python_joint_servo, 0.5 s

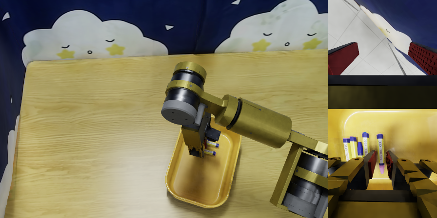R joints -51 113 -154 72 27 -116 5, 397 -93 21, -5 -15 -99, -92 38 -1, 19. L joints -152 -63 118 -115 -87 143 -31, 362 437 288, -5 -1 -100, -68 -73 5, 83. Camera 43 26 934, 47 -2 -88, -5 -100 0
right.servo_j([-0.890, 1.964, -2.686, 1.253, 0.477, -2.026, 0.079])
right.gripper.move(0.019)
left.servo_j([-2.657, -1.094, 2.051, -2.013, -1.527, 2.497, -0.535])
left.gripper.move(0.083)

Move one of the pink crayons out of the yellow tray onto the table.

right.servo_j([-0.875, 1.977, -2.678, 1.210, 0.480, -2.011, 0.071])
right.gripper.move(0.020)
